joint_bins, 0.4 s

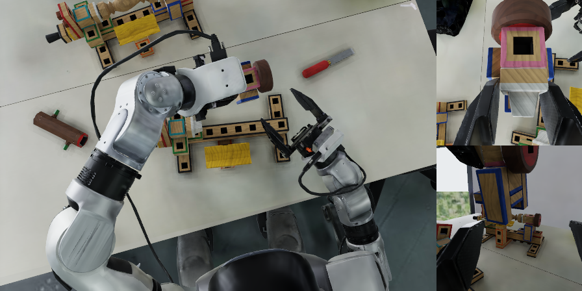R joints 3 -26 -5 -35 33 7 21, 292 -114 204, 81 52 26, 53 -85 2, 70. L joints -135 49 -110 18 -87 21 -50, 332 -33 273, 19 -71 -68, -97 -4 -23, 31. Camera 146 32 834, 16 -4 -99, -22 -98 0

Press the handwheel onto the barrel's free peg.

133 128 134 143 72 83 132 219 110 109 118 140 128 167 110 0
